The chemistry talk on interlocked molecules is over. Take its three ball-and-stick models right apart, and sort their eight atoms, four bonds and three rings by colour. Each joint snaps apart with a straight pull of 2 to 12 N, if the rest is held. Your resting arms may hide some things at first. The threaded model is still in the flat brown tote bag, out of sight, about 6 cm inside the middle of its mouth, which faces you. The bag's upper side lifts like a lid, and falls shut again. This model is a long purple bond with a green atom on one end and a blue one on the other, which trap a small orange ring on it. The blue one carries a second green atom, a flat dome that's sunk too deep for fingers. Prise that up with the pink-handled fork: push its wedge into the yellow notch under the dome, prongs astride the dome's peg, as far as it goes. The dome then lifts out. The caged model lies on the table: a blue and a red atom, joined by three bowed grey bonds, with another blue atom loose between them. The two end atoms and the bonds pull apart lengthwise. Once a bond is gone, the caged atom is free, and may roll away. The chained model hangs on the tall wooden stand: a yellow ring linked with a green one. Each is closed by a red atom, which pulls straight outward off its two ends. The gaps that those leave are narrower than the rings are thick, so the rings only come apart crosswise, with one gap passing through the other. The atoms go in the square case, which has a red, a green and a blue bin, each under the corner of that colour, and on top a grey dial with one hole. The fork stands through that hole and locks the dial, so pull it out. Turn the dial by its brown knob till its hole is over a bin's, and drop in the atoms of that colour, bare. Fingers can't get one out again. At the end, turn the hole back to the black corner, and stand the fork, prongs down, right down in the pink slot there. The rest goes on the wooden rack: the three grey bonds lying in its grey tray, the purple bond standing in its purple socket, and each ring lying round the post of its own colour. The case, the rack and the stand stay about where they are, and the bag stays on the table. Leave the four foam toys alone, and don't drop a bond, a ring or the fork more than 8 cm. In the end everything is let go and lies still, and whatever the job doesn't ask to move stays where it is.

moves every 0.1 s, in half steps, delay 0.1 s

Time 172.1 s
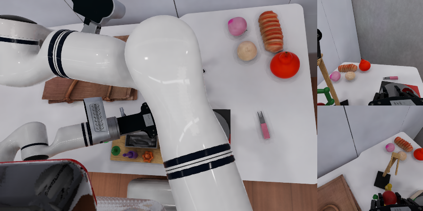C571 R456637316524589538586500448031e487564273 L470657282586541529529507405020e349611242

R495496497500468500490 L453466531508484479500
R500496500501476501490 L457476527505486485500
R500496500501478501490 L456476526504484483500
R497496500500470500490 L453466531505482479500
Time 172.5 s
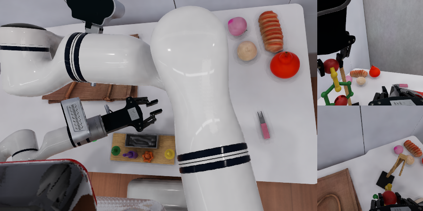C571 R455636315516589542594500465031e493564274 L462651287587529539539507408020e343609236

R497496500499478501490 L459478526505484485500
R499494501500478503490 L459476526505486485500
R496494498501470501490e538512504 L452466530507484478500
R499496499501478501490e530512503 L459474526507486483500
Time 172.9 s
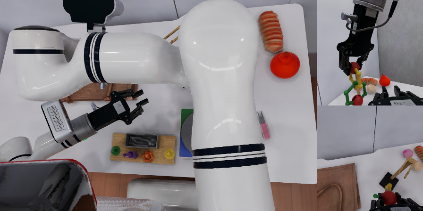C571 R454636315508590544598500481031e498564275 L455645292586517548548504413020e341608231

R501500499500482500490 L466480519505488488500
R497498500500480500490 L469476519505488488500
R497496500501482501490 L471478518505490488500
R499496501501486501490 L478482514505492490500
